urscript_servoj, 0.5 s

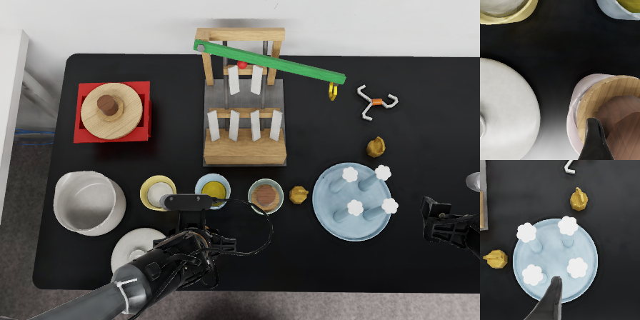R joints -9 51 -45 3 54 -3, 227 -323 329, 55 -7 -83, -13 -99 0, 82. L joints -54 100 -49 15 37 -66, 206 72 131, 18 0 -98, -2 -100 0, 38. Camera 149 -6 859, 28 -1 -96, -2 -100 0
servoj([-0.1648, 0.8837, -0.7769, 0.0493, 0.9417, -0.0508]) # right
rq_move(46) # right
servoj([-0.9476, 1.7532, -0.8560, 0.2606, 0.6412, -1.1460]) # left
rq_move(158) # left

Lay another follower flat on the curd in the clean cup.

rq_move(45) # right
servoj([-0.9741, 1.7439, -0.8386, 0.2538, 0.6361, -1.1729]) # left
rq_move(190) # left
